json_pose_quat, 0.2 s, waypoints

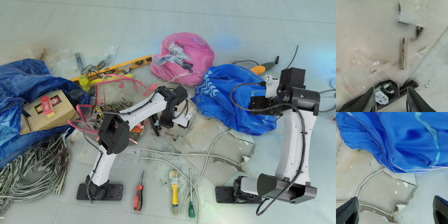R 270 -349 310, 47 1 -88, 0 -100 -2, 76. L 309 7 91, 4 -4 -100, -97 24 -4, 31. Camera -151 0 956, 52 1 -85, 2 -100 0
{"right": {"position": [0.270, -0.349, 0.310], "rotation": [0.007, -0.971, 0.002, -0.240], "gripper": 0.076}, "left": {"position": [0.309, 0.007, 0.091], "rotation": [0.003, -0.616, 0.787, -0.025], "gripper": 0.031}}

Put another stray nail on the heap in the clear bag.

{"right": {"rotation": [0.004, -0.971, 0.002, -0.239], "gripper": 0.077}, "left": {"position": [0.299, 0.007, 0.065], "rotation": [0.000, -0.618, 0.787, 0.006], "gripper": 0.032}}
